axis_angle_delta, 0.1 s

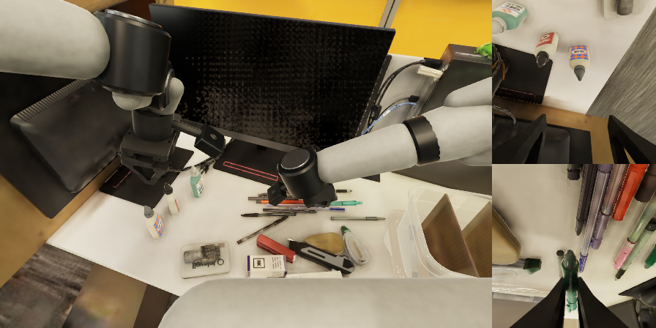R 400 -130 55, 2 -46 -89, 100 3 1, 10. L 360 224 219, 1 26 -97, -100 3 0, 55. Base. Camera 61 60 538, 69 0 -72, 0 -100 0

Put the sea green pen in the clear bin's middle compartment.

right position: -1.7 0.1 1.9; rotation: 0.78 0.18 0.60 6.5; gripper: 0.5
left position: 0.0 0.0 0.0; rotation: 0.38 -0.91 0.17 0.1; gripper: 5.6
base: 0.0 0.0 0.1
